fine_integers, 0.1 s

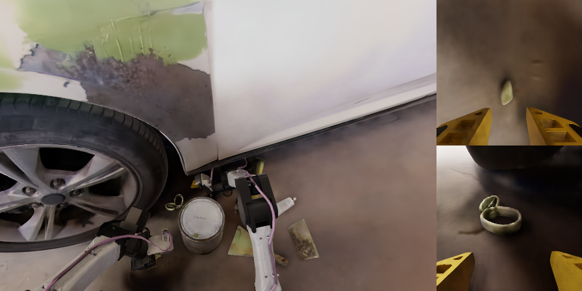R 410 10 26, -11 93 -35, 99 13 2, 70. L 170 142 40, 6 -24 -97, -96 -27 1, 33. Camera -43 -56 872, 65 -4 -76, -2 -100 3
41023,987,2559,-13420,-15577,-9600,7005,17047,14189,4010,23671,-17909,2924,3270

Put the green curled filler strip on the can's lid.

40333,2000,2420,-13198,-15324,-9263,7034,17045,14204,4002,23677,-17910,2902,3222
